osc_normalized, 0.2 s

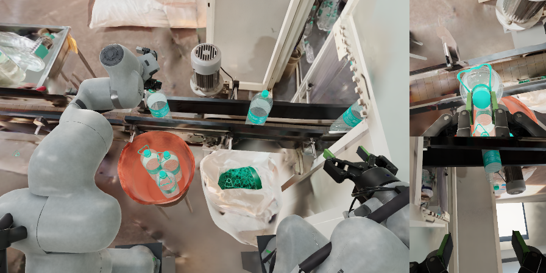R 245 -358 536, 84 3 -54, -2 100 2, 87. L 656 208 331, 39 -11 -91, -31 -95 -2, 27. Camera 24 25 1115, 45 -3 -89, -6 -100 0

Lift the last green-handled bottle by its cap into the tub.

[0.000, 0.000, 0.000, 0.000, 0.000, 0.000, -0.99, 0.033, -0.004, 0.090, 0.001, -0.005, 0.000, 0.99]
